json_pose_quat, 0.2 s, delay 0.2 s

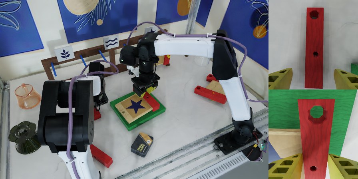R 302 -23 102, 1 -2 -100, 18 -98 2, 33. L 366 200 67, 48 7 -87, 13 -99 -1, 56. Camera -200 257 693, 65 -29 -70, -41 -91 0
{"right": {"position": [0.302, -0.023, 0.102], "rotation": [0.009, 0.996, 0.089, 0.004], "gripper": 0.033}, "left": {"position": [0.366, 0.200, 0.067], "rotation": [0.020, -0.966, -0.064, -0.250], "gripper": 0.056}}

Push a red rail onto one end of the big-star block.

{"right": {"position": [0.307, -0.010, 0.068], "rotation": [0.014, 0.997, 0.075, 0.009], "gripper": 0.000}, "left": {"position": [0.367, 0.199, 0.071], "rotation": [0.015, -0.965, -0.064, -0.253], "gripper": 0.057}}
